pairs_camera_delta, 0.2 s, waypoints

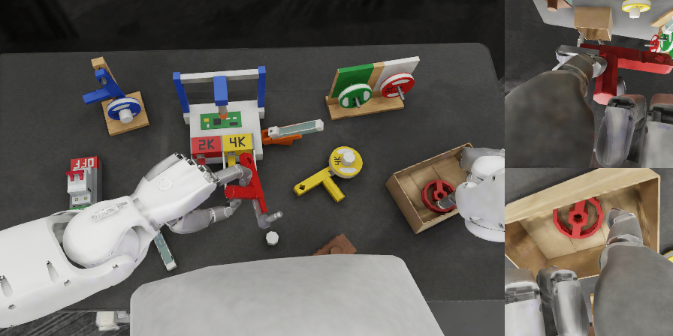R 391 38 799, 11 45 89, -60 74 -30, 83, tips -52 -46 202, -50 -144 200, -16 -72 106, 1 -77 95, 21 -84 84. L -19 39 677, 69 4 72, 28 -94 -21, 17, tips -42 82 195, -41 109 195, -17 71 106, 1 78 96, 18 81 87. Camera 840, 0 -37 -93

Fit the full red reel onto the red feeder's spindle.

R: position x=-4 y=-6 z=-7 rotation rx=+2.5 ry=-3.1 rz=+10.2 grip=+3 thumb thumb_x=+0 thumb_y=-1 thumb_z=+0 index index_x=+0 index_y=+1 index_z=+0 | L: position x=+0 y=+0 z=+0 rotation rx=+0.0 ry=+0.1 rz=+0.0 grip=-17 thumb thumb_x=+0 thumb_y=+0 thumb_z=+0
